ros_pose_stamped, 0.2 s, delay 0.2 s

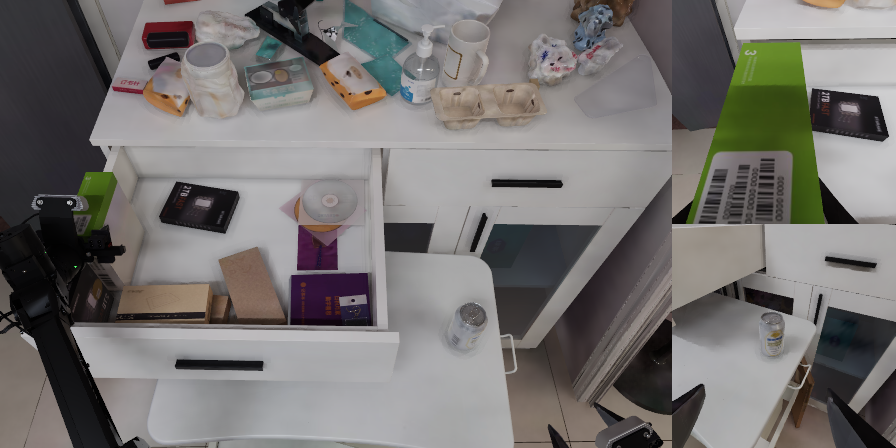R 253 -279 209, 84 48 -26, 49 -87 0, 88. L 441 564 319, 89 10 -45, 11 -99 1, 49. Camera -33 71 1076, 58 8 -81, 13 -99 0
right_pose: {position: {x: 0.2530, y: -0.2792, z: 0.2095}, orientation: {x: -0.767, y: -0.201, z: -0.589, w: 0.155}}
right_gripper: {position: 0.0876}
left_pose: {position: {x: 0.4411, y: 0.5638, z: 0.3193}, orientation: {x: -0.851, y: -0.050, z: -0.522, w: 0.025}}
left_gripper: {position: 0.0487}

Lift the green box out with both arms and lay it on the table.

right_pose: {position: {x: 0.3004, y: -0.2174, z: 0.2481}, orientation: {x: -0.748, y: -0.306, z: -0.569, w: 0.155}}
left_pose: {position: {x: 0.4485, y: 0.5246, z: 0.3643}, orientation: {x: -0.825, y: -0.112, z: -0.550, w: -0.068}}
left_gripper: {position: 0.0056}
